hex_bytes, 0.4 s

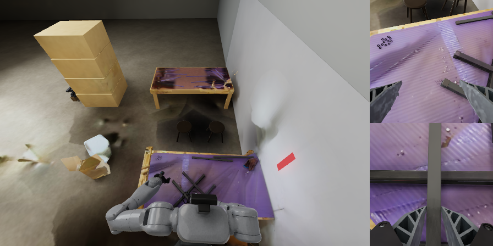R 19 1462 270, -23 94 24, 73 0 69, 20. L -200 1309 422, 20 83 53, 95 -2 -33, 82. Camera 1539, -1 78 63, 100 1 0

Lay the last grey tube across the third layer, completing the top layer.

795807931800800800FFF800800800800800800000
